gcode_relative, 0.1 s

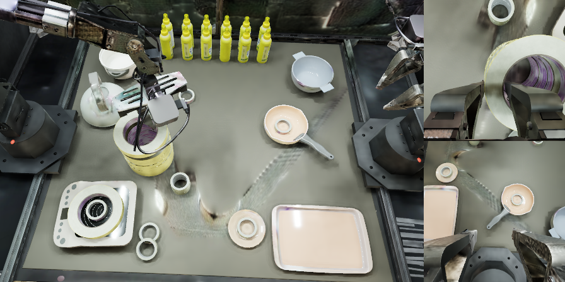R -3 -323 267, -2 51 -86, 100 4 0, 43. L -1 126 131, -19 -10 -98, -52 86 2, 23. Camera -368 2 730, 48 0 -88, 4 -100 2

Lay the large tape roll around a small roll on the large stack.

T1 G91 G1 X0.0 Y0.0 Z0.0 A0.0 B0.0 C0.0 S43.7
T2 G91 G1 X0.1 Y-3.1 Z1.6 A-0.8 B-0.2 C-0.2 S9.8
